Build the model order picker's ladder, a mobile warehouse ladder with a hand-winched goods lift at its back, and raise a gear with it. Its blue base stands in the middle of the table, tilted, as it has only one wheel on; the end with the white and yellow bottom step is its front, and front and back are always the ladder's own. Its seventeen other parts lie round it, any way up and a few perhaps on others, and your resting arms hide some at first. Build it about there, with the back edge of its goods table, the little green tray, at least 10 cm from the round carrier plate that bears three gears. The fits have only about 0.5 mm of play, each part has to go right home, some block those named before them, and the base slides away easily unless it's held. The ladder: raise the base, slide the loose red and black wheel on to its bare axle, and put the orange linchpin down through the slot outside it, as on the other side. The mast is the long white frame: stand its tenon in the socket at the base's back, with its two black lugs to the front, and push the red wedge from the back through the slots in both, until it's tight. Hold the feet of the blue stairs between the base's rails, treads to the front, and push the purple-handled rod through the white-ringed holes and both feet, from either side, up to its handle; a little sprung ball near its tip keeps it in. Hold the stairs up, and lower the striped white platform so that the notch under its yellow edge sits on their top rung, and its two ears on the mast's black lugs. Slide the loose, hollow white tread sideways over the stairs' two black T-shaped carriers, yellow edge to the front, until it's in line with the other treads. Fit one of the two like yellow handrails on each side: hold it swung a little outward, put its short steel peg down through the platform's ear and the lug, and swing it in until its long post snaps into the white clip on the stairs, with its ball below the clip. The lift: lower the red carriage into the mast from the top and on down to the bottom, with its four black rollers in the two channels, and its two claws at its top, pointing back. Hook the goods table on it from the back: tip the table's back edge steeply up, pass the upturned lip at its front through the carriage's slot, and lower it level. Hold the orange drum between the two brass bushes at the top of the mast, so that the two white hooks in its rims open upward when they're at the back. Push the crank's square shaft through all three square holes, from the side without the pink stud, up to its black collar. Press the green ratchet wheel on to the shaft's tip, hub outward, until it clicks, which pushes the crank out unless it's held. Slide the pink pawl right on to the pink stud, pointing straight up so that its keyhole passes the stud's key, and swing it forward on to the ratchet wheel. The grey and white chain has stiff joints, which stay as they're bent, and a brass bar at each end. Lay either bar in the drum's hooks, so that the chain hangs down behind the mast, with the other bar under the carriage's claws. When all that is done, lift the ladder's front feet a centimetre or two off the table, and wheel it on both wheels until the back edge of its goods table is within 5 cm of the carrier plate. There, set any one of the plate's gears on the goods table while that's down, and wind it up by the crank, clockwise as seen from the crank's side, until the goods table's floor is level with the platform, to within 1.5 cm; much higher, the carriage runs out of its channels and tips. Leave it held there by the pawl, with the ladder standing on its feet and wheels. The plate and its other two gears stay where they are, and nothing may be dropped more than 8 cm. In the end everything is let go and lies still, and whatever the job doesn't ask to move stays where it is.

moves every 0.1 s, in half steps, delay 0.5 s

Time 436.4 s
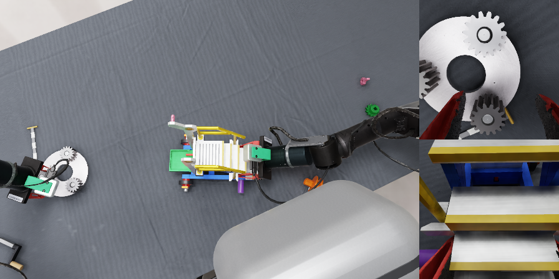C576 R518718290421561505507501600071 L387717275516598495471500404059

R499498482502514501490
R500500485502512501490
R500498485502514501490
R499498484502514501490
